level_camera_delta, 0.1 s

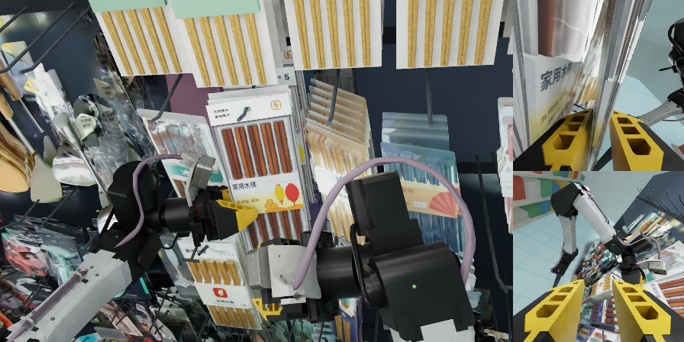R -89 517 362, -91 35 23, 1 -53 85, 35. L -117 587 550, 100 1 -5, -4 -34 -94, 18. Camera 1743, -12 67 73, 98 18 0

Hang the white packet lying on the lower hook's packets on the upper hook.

R500500500500500500501 L493498491504501499499
